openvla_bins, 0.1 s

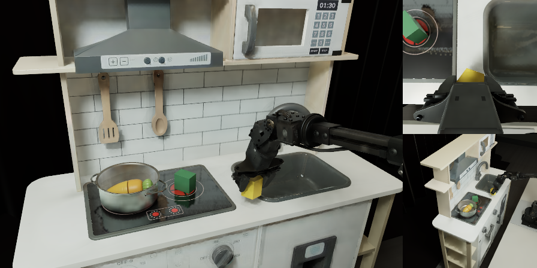R 98 93 650, -17 69 70, 93 -13 34, 38. Camera 451, 3 -92 -39

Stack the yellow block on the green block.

129 129 129 128 128 127 0
